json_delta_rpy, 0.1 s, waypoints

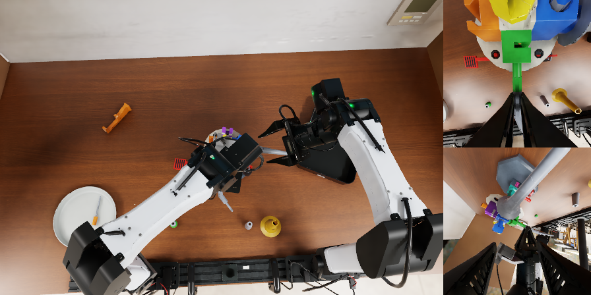R 288 -98 228, 1 75 -66, -91 -26 -31, 64. L 235 23 162, 24 -2 -97, -19 -98 -3, 11. Camera 30 31 903, 37 -2 -93, -5 -100 0

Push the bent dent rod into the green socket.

{"right": {"position": {"x": -0.2, "y": -0.6, "z": 0.5}, "rotation": {"roll": -0.1, "pitch": -0.3, "yaw": 0.4}, "grip": 0.69}, "left": {"position": {"x": 10.4, "y": -2.1, "z": 0.0}, "rotation": {"roll": -0.4, "pitch": 0.0, "yaw": -0.3}, "grip": 0.00}}
